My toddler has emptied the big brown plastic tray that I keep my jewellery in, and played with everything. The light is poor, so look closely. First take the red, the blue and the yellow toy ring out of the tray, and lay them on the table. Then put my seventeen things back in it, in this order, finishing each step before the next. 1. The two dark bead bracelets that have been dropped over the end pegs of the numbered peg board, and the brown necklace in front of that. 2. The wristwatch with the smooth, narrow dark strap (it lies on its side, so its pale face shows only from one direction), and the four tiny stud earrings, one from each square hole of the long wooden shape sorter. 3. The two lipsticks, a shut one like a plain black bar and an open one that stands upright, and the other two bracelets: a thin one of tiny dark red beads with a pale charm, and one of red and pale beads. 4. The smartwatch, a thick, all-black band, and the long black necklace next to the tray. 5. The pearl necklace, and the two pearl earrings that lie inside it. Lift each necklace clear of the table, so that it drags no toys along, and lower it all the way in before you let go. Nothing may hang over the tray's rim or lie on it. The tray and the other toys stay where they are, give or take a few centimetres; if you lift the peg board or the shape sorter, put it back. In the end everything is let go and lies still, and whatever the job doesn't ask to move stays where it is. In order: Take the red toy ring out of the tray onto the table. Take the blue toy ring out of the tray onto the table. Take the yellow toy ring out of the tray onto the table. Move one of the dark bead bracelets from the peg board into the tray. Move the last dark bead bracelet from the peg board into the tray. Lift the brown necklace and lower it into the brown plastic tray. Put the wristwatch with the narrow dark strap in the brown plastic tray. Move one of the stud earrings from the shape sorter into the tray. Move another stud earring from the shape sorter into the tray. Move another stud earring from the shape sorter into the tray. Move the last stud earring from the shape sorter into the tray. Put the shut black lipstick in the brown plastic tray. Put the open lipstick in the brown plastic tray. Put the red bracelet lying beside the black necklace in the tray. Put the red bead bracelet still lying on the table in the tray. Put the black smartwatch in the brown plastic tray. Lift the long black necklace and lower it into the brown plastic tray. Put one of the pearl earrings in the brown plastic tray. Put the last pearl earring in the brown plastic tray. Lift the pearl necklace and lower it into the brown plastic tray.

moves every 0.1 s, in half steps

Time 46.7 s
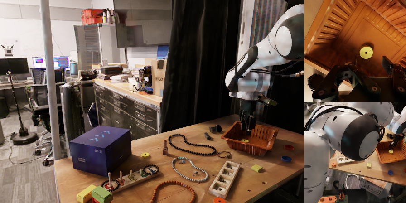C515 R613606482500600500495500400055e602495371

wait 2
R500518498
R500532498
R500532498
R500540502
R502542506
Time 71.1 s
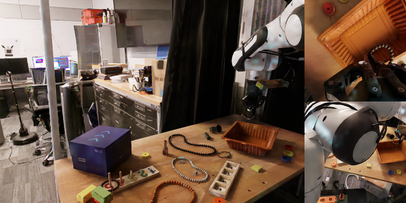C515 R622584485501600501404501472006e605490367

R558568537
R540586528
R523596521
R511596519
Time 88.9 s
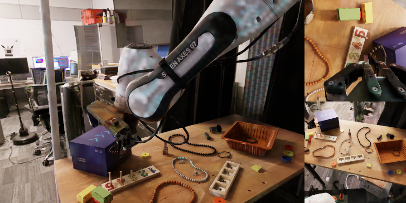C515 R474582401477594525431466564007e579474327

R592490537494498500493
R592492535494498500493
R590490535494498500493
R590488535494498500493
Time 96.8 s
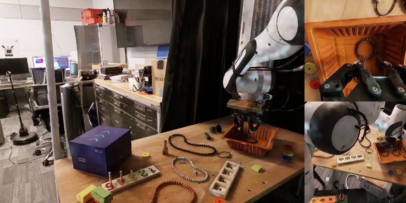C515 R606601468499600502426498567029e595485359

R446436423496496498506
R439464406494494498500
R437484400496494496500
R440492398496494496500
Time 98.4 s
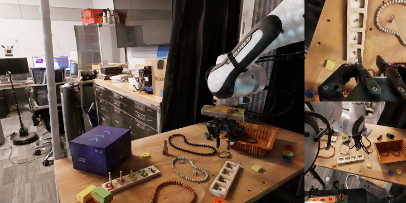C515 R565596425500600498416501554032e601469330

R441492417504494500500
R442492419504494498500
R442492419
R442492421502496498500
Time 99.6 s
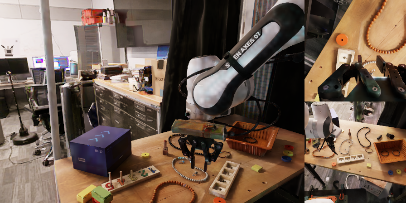C515 R535596392500600499410500543032e603467320

R467524452
R480530469
R489534481
R495536490
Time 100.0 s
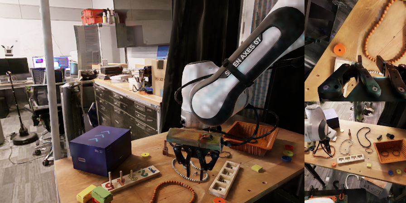C515 R531600387500600499409500541032e601467320

R496532494
R494528494
R494524494
R494522494
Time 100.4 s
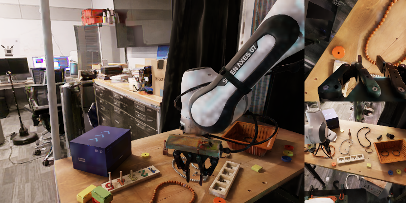C515 R531604387500600500409500541032e599468321

R494522494
R496520494
R496516494
R498510496
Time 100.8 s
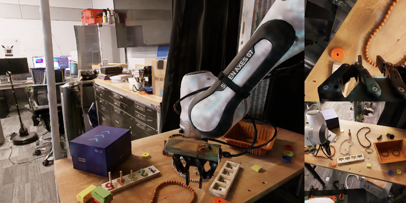C515 R530606386500600500409500541032e597468322

R498506496
R498504496
R498502496
R498502496
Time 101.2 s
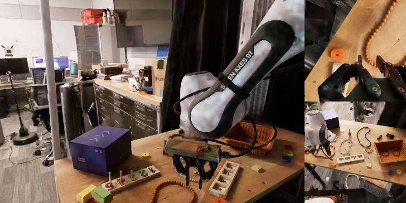C515 R530606386500600500409500541032e597468322

R498502496
hold
hold
hold
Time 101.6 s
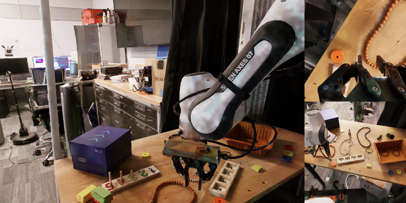C515 R530607385500600500409500542032e597468322

R502500502
R502500504
R502500504
hold
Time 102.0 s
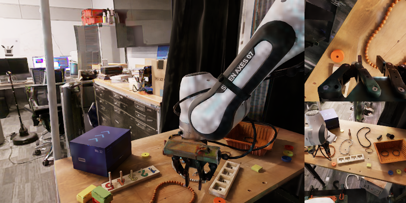C515 R530607386500600500409500542032e597468322

hold
hold
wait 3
R500514500
R498528500498498500500
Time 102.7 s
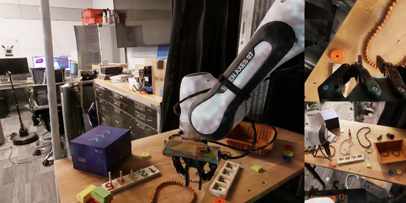C515 R530607386501600500409500542032e596468323

R500528500
R500532498498496500500
R498532500
R498522500
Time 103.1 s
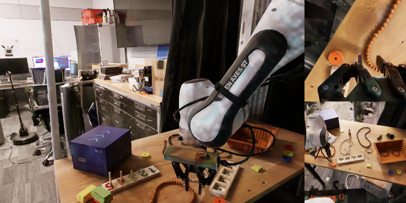C515 R530612386501600501409501542032e593469325

R498522498
R498518498
R498514498
R498514498
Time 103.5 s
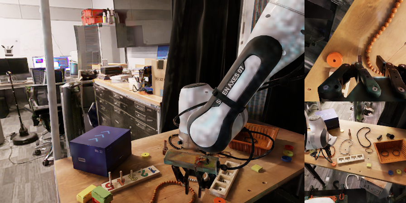C515 R530614386501600501409501542032e591470326

R498514498
R498514498
R498514496
R498512496
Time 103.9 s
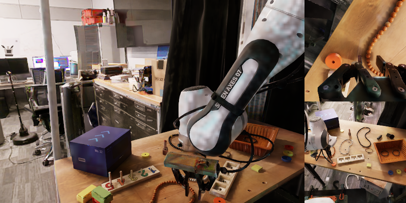C515 R530616386502600501409501542032e590471327

R498508496
R498506496
R498502496
R498500496
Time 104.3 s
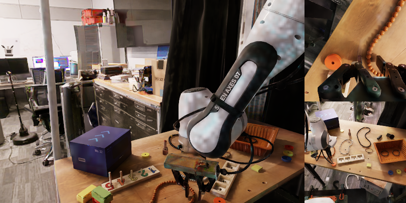C515 R530617386502600501409501541032e589471328

R498500496
R498500496498498504468
R498500496498498504468
R500500496498498502471
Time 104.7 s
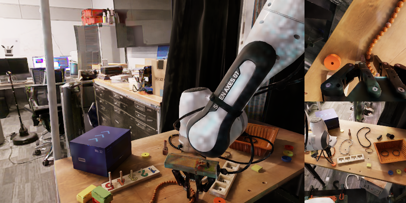C515 R530617386500600500409500541015e589471328

R500500496500498500480
R500500498500500500490
R500500498500500500491
R500500498500500500491
R500500498500500500492
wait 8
R502480500
R502460500
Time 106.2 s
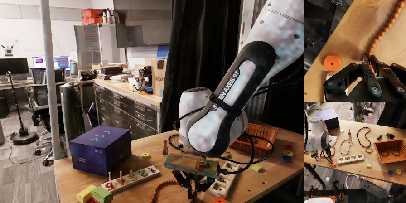C515 R529617386500600500408500540009e590470327

R502422500
R504388500
R506352502
R506328504
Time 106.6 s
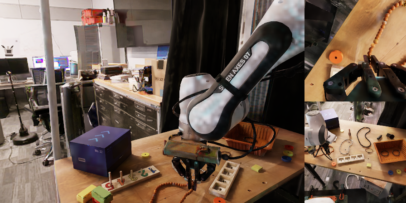C515 R529604385499600499408500540009e598468321

R508318506
R510314507
R512318509
R511320511502504496492
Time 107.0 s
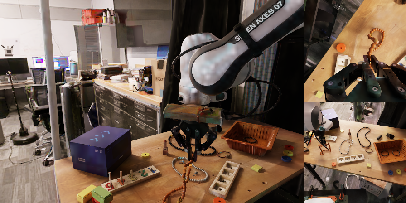C515 R528579384498600499408499539009e611466312

R511324513502504494492
R511326515502504494492
R517344521502506494492
R520360529502506494492
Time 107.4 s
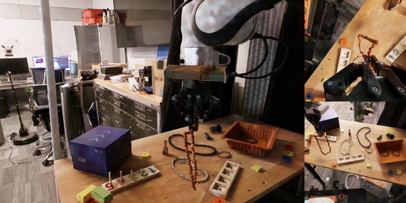C515 R529555384497600499408498538009e619467306

R536388544502508494492
R549410559502510492492
R562438574502510492492
R572458582500510492492
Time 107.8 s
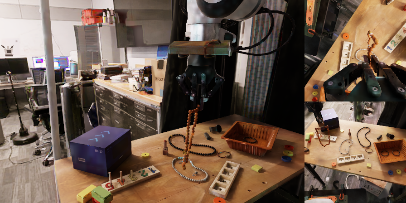C515 R534543390497600500409498542009e620467305

R577474588500510494492
R579482591500510494492
R579488591498510494492
R577488590498510492492
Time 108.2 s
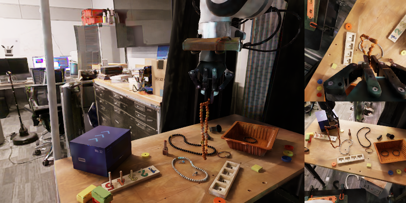C515 R544542401497600500411497546009e620467306

R575490590498510492492
R575488592500508492492
R577488592500508492492
R577488592500508492492
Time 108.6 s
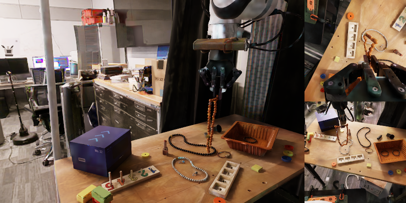C515 R554542411497600500413497550009e619467308

R577488592498510492492
R577490592498510492492
R579490595498510492492
R579490595498510492492
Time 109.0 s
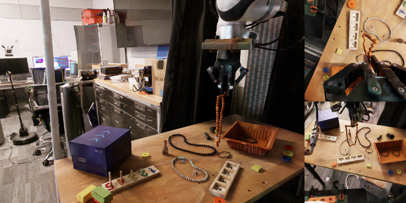C515 R564542422497600500416498554009e616467313

R579490593498510494492
R577490592498510494492
R575490590498510494492
R573490590498510496492
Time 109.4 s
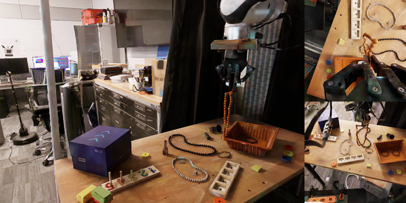C515 R575542433499600501418498558009e613467318

R571490590498510496492
R573490592496510496492
R573490592496510496492
R573490592496510496492
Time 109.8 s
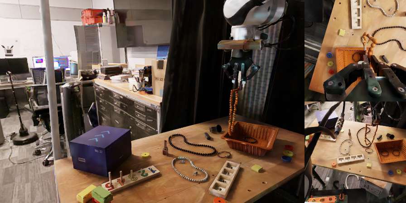C515 R585542444498600502421498561009e609468325

R573490590496510496492
R573490588496508496492
R569490584496508496492
R564490578496508496492
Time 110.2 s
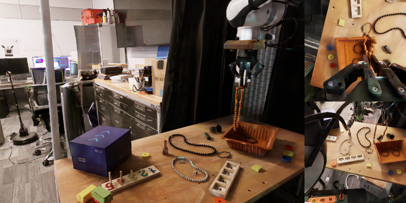C515 R595542455498600502424497565009e605470333

R554490569496506496492
R545490559496506496492
R537490550496504496492
R532490542496504496492
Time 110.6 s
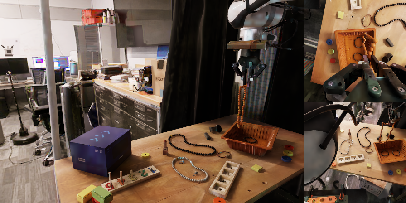C515 R600542462498600502426498567009e603472340

R528488534496502496492
R524488529496502496492
R525488527496502496492
R521490523
